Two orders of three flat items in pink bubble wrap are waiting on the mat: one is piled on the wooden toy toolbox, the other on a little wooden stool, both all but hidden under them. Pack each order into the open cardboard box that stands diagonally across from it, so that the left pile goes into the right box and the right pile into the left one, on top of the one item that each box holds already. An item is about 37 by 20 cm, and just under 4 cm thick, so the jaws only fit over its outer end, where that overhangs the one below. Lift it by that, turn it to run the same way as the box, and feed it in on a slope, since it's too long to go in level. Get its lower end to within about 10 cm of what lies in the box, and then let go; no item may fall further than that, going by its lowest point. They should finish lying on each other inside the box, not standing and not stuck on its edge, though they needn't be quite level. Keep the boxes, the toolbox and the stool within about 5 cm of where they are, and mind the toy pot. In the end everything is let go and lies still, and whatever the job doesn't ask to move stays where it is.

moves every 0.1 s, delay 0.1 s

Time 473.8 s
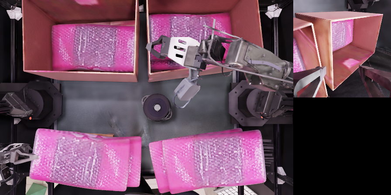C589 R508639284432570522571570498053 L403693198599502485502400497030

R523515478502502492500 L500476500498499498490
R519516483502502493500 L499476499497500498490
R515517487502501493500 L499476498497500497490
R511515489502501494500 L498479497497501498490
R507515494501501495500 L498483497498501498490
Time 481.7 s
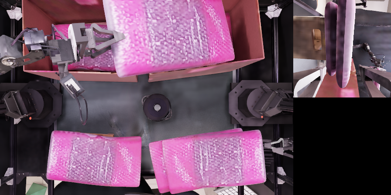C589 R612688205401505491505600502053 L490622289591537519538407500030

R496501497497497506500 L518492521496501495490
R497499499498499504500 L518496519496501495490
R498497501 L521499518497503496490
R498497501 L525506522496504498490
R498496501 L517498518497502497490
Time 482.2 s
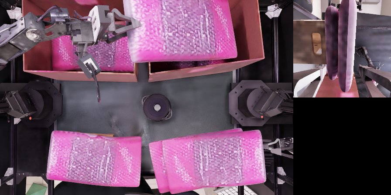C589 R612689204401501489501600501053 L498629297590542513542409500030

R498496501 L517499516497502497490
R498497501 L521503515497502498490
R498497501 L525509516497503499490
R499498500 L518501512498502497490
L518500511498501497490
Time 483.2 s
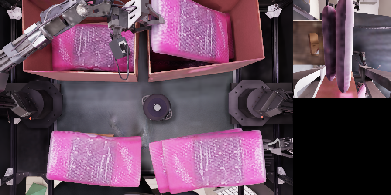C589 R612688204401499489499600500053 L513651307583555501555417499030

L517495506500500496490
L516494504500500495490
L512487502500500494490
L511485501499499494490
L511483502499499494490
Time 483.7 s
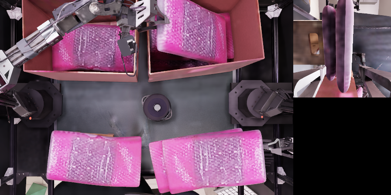C589 R612688204401499489499600500053 L517658309581558499558419497030

L511484501499499494490
L510484500499499494490
L510483500500499494490
L510483499500499494490
L510481498500499493490
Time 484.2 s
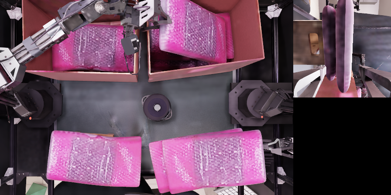C589 R612688204401499489499600500053 L519661311580560499560420497030

L509478498499499493490
L508477496499499493490
L507476496500499492490
L506477497500499493490
L507476496499499492490
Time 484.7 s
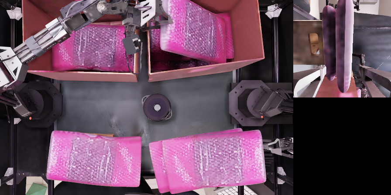C589 R612688204401499489499600500053 L519661311580560499560420497030

L505480496500499494490
L503484498500499495490
L500487499501500497490
L499488501
L498492501
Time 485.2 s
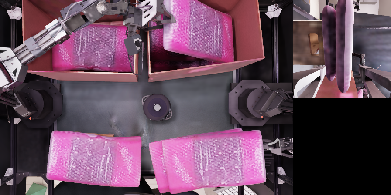C589 R612688204401499489499600500053 L521657310583556499556417498030

L499497500
hold
L499501501
hold
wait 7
R491500496 L500501500500499500525
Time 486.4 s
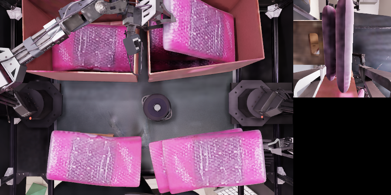C589 R612688204401499489499600500053 L521656310584555499555416497030

R480501493 L499501501500500500525
R474500490 L500501501499500500520
R472500490 L500505500
R477500492 L500507500
R482500493 L500508501
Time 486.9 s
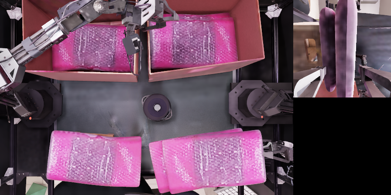C589 R603689201401500489500600499053 L521654309584554499553416497053

R488500495 L493500501
R492499497 L485491501
R496499499501499500460 L475480501
R497499500501499500460 L469476502500498502500
R498501500501499500460 L475483502
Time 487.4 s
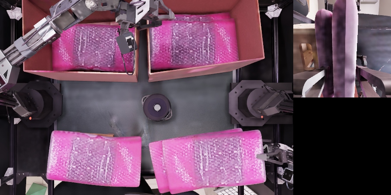C589 R599688199401499489499600498037 L516648309584554498554416497053

R499503501502500499468 L475491493501498504500
R499502501502500499469 L471498485501497507500
R499502501501500499469 L469496479501497507500
R499502501 L471502474502497509500
R499502501 L473507468502498510500
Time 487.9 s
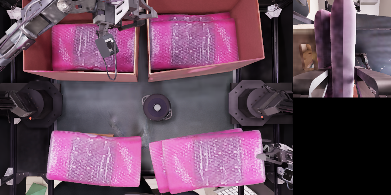C589 R599688199401499488500600499032 L503641305581558504558419498053

L473510468502498510500
R500499501 L474513468502498509500
R500496501 L473515469503497510500
R500494501 L475516469503497510500
R500488501 L475518469503497510500
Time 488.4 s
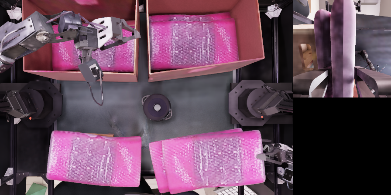C589 R599688199401500488501600499032 L491641292574566510567426498053

R500483500 L475518468503497509500
R500480500 L477519471503497508500
R501476500 L480519475502498508500
R501476499499500503490 L484519481502499507500
R502477498498500503490 L487519484502499507500
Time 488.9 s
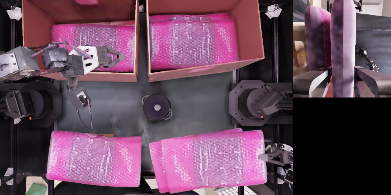C589 R598682200401502489502600502032 L480643278568572516573431499053

R503480497498500502490 L490517487502499506500
R503484497497500502490 L495515491501499505500
R503486497497500502490 L497515493500500505500
R503486496498500502490 L497516494500500505500
R503486496498500502490 L497516494501499505500
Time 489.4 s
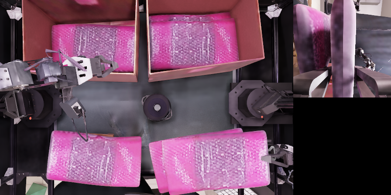C589 R598678200401502489502600502032 L476644274566573518574433500053

R503487497497499502490 L497516493501499505500
R503487497497499502490 L497514492501500504500
R503487497498500502490 L497516493501500505500
R504488497 L499514496501500505500
R504490496497499502490 L502514498500501504500
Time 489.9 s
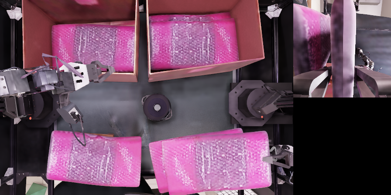C589 R598676200401502489502600503032 L474645271565574520575434500053

R503492497497499502490 L503513500500500504500
R503492497497499502490 L503513500500500504500
R503492497497500502490 L503513500500500504500
R503493497498500502490 L503513501500500503500
R503494497 L503512500
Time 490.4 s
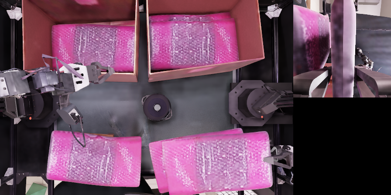C589 R598675200401501489501600501032 L474646271564574520576435500053

R502496498 L502508500
R501498499 L501504500
hold
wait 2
R491493501501501498490 L493503491501499501500
R481486503502502497490 L486506482502499502500
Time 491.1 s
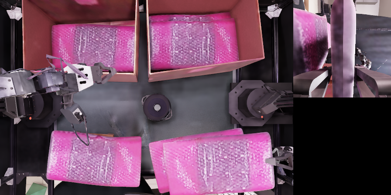C589 R599674199401500489500600501032 L474649271562576520577437500053

R471480507501504495490 L478508474503499503500
R466478510500505495490 L474509472503499503500
R471481508500503496490 L477508478503498502500
R471481509500503496490 L478508479503498501500
R470479509500502496490 L476510479503498501500
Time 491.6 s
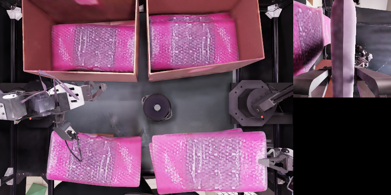C589 R588665202400507494507600503032 L466653260559577523579439501053

R467477511500503495490 L474511476503499502500
R477484507499502496490 L482507484503500502500
R478482506499501497490 L483507486
R476478506499500496490 L481508486502498500500
R470474509498501496490 L477511479
